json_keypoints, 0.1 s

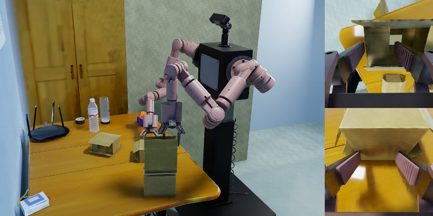R 397 -4 36, 23 70 -67, 95 -32 -1, 63. L 436 421 250, 1 2 -100, 96 -29 0, 54. Camera 936 1676 911, -32 -88 -34, -94 34 0
{"right": {"points": [369.2, -87.9, 116.8, 357.7, 9.4, 36.2, 436.0, -16.8, 35.7]}, "left": {"points": [435.2, 417.8, 369.9, 471.9, 409.9, 250.0, 400.7, 431.4, 249.8]}}

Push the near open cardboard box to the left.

{"right": {"points": [370.3, -44.2, 119.9, 365.1, 53.9, 39.2, 442.6, 22.0, 39.0]}, "left": {"points": [434.1, 418.2, 378.0, 471.5, 410.3, 258.1, 398.9, 432.1, 257.9]}}
